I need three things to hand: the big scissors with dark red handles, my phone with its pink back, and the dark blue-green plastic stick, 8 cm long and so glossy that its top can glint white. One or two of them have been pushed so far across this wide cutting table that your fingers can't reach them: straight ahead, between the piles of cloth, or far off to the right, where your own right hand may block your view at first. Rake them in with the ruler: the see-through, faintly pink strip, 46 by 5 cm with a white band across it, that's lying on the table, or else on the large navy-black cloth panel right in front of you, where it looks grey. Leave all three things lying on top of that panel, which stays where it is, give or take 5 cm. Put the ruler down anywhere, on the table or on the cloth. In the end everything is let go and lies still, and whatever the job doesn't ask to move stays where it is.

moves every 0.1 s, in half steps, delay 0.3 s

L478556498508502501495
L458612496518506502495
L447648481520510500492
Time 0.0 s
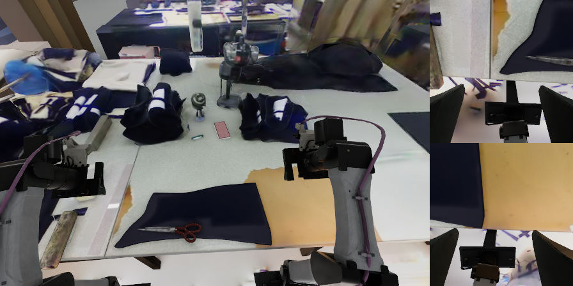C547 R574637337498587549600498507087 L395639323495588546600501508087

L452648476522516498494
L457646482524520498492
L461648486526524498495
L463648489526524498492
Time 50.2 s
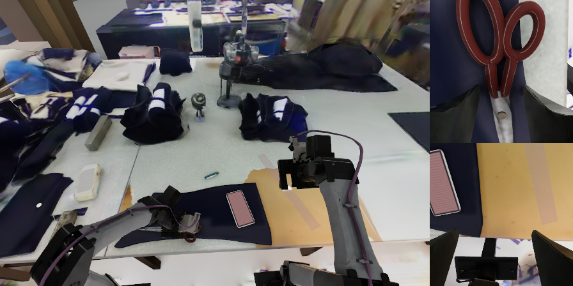C547 R574652337498587549600499507086 L461709314540591494485500401050

L496500504
L498500504
hold
hold
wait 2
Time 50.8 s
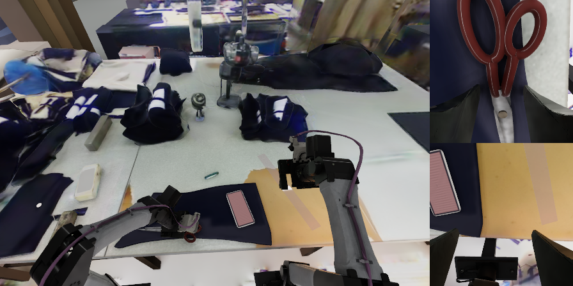C547 R574652337498587549600499507086 L460710314540592495485501401050

L500498500500500500460
L500498500500500500460
L500498500500500500467
L500500500498502500477
L500500498498500500477
L500498500500500500477
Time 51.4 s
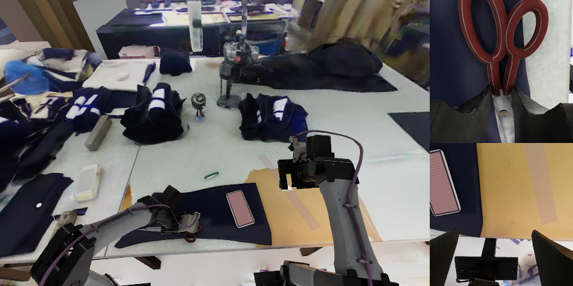C547 R574652337498587549600499507086 L460710314540592495485501401023

L500476500
L500452500
L509422513502496498490
L523396532509494493490
L559420580515478487490
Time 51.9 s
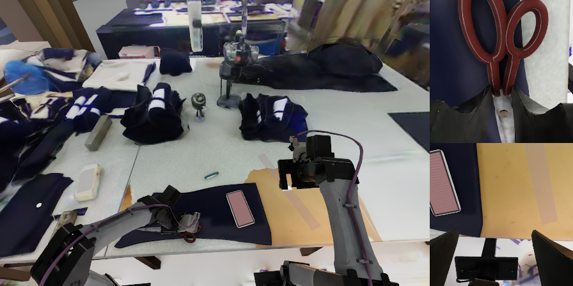C547 R574652337498587549600499507086 L459709313538592493485499401023

L582456610515462487490
L563506582507466491490
L533534537500476496490
L515532507498488496490
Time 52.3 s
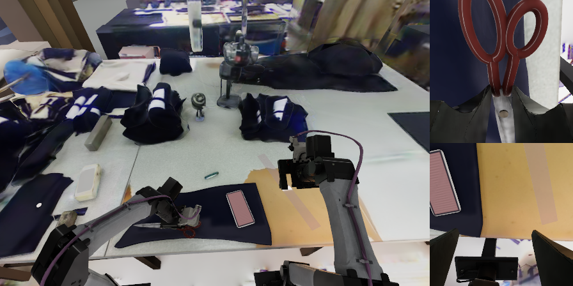C547 R574652337498587549600499507086 L462700319538593495490498401023

L514528501500494496490
L511526495
L509520495
L510508497
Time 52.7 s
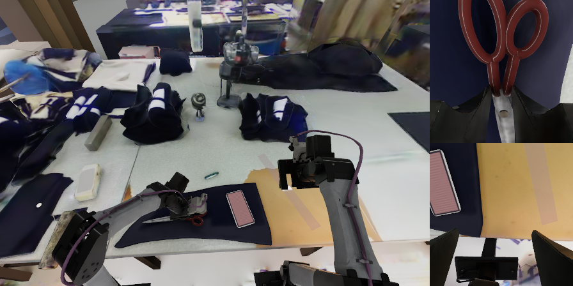C547 R574652337498587549600499507086 L467706327539592501501501400023

L512500497
L511498495
L511498495
L511498495
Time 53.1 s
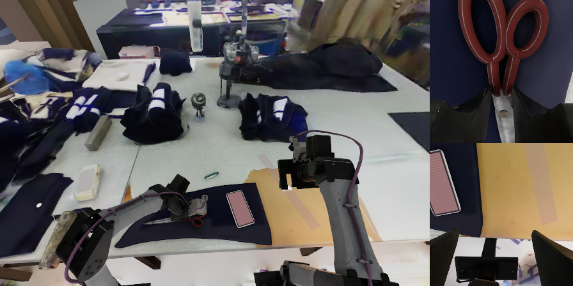C547 R574652337498587549600499507086 L466709327538592501502500400023

L511498495
L509498495
L509498495
L507498495
L507496495
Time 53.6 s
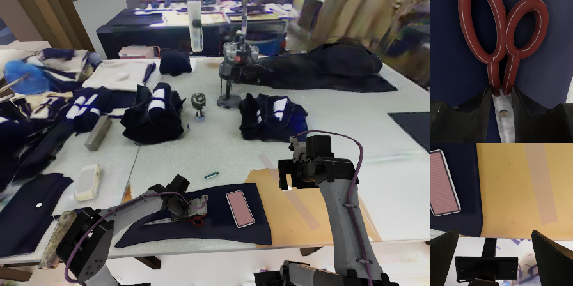C547 R574652337498587549600499507086 L467709327539592501503500400023

L505496494
L505496494
L502496496
L502496496
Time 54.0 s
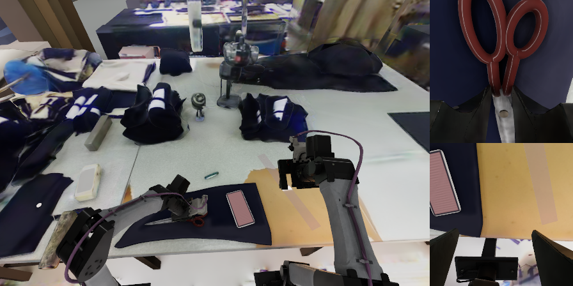C547 R574652337498587549600499507086 L467709327539592502503500400023

L500496498
hold
hold
hold
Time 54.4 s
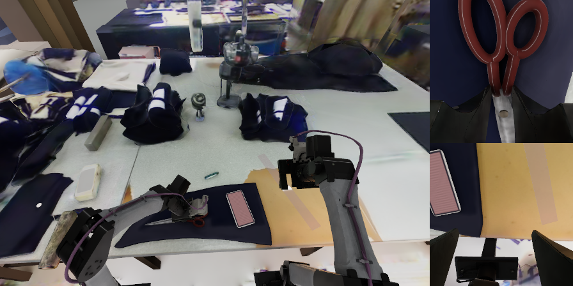C547 R574652337498587549600499507086 L468709327540592501503500400023

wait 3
L500498502502500498532
L500498502502500498532
L500498502502500500526
L500502504
L500504504
L500504504
